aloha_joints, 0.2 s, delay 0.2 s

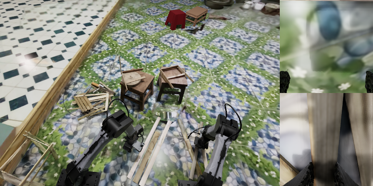R joints -25 162 81 -8 -1 -4, 333 -467 -270, 0 0 -100, -36 -93 0, 26. L joints -40 154 75 -11 -1 73, 280 77 -230, 1 0 -100, -92 40 0, 89. Camera -87 15 843, 65 2 -76, 8 -100 3
[-0.692, 2.683, 1.315, -0.194, -0.016, 1.280, 0.94, -0.433, 2.829, 1.411, -0.143, -0.009, -0.078, 0.27]

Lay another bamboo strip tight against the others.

[-0.692, 2.683, 1.315, -0.194, -0.016, 1.280, 0.95, -0.432, 2.721, 1.351, -0.190, -0.009, -0.077, 0.13]
